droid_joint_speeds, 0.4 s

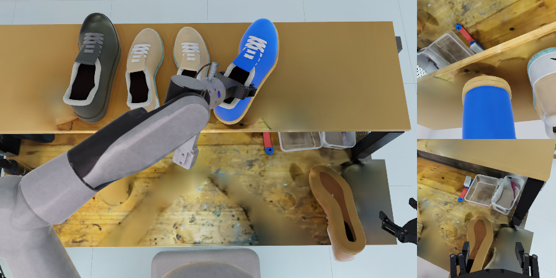R joints -68 43 108 -123 53 59 67, 249 -433 274, 75 30 -58, 37 -93 0, 69. L joints -131 14 102 -71 15 -48 -46, 520 -72 371, 52 -40 -76, 49 86 -11, 64. Camera 151 -7 1118, 31 -1 -95, -1 -100 0

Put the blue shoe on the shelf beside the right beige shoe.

[0.00, 0.00, 0.00, 0.00, 0.00, 0.00, 0.00, 0.00, -0.04, -0.43, 0.12, 0.48, -0.54, 0.11, -0.66, 0.67]
